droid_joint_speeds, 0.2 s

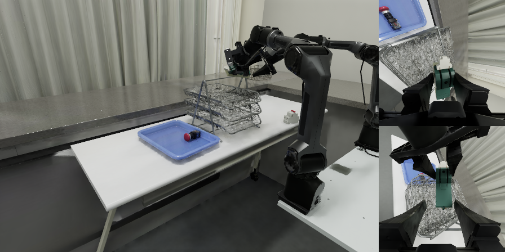R joints 33 102 -101 20 37 -64, 425 27 320, 59 61 -53, 79 -28 55, 64. L joints -24 99 -101 7 47 -97, 457 112 327, 74 -21 -64, 59 -23 77, 46. Camera -235 875 472, 74 -55 -39, -60 -80 0

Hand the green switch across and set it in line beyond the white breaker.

[0.05, 0.27, -0.26, -0.05, 0.01, 0.07, 0.35, 0.00, 0.00, 0.00, 0.00, 0.00, 0.00, 0.73]
